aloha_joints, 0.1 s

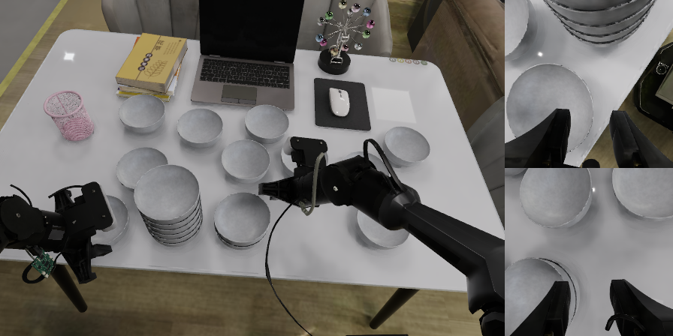R joints 27 91 -57 7 29 23, 319 -100 111, 36 27 -89, 13 -96 -24, 34. L joints 2 74 -34 -20 44 77, 220 249 89, 31 -21 -93, -87 -47 -18, 34. Camera -9 1 691, 56 -5 -83, 2 -100 7
[0.034, 1.284, -0.598, -0.351, 0.768, 1.339, 0.38, 0.473, 1.590, -0.996, 0.115, 0.511, 0.393, 0.37]

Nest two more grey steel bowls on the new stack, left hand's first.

[0.034, 1.284, -0.598, -0.351, 0.768, 1.339, 0.38, 0.268, 1.586, -0.979, 0.137, 0.534, 0.358, 0.37]
